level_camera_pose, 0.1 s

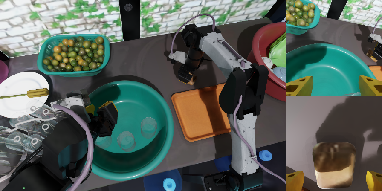R 215 656 431, 4 100 0, 54 -2 84, 74. L -124 434 171, 13 46 88, 93 -36 5, 53. Camera 700, 0 90 43, 100 0 0
R554664358504600500554498584074 L469609293513546588593464505053

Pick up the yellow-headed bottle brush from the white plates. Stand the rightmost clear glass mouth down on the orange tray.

R553665356504600497551500586074 L460609294507549587590460515056
